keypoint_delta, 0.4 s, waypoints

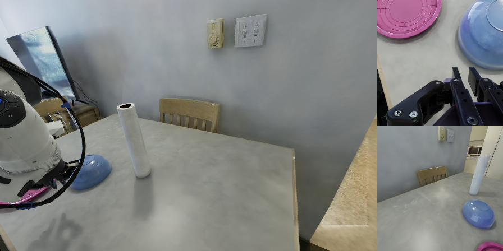R -419 334 337, -40 82 40, 79 9 60, 17. Camera 429, -3 45 89, 100 8 0

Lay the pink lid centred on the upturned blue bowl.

R483489524502510474511512485
